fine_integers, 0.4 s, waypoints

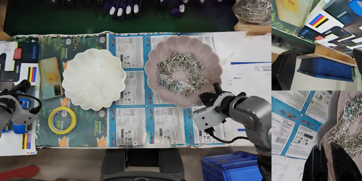R 245 -183 142, 33 31 -89, 74 50 44, 11. L 273 403 114, 59 26 -76, -57 80 -17, 79. Camera 152 0 697, 20 3 -98, 1 -100 -3
24542,-18279,14155,13491,25891,6553,1058,27328,40308,11441,-8083,22962,724,7931

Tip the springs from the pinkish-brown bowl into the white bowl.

27294,-16922,16402,13443,26380,6777,0,27346,40283,11444,-8072,22959,708,7980
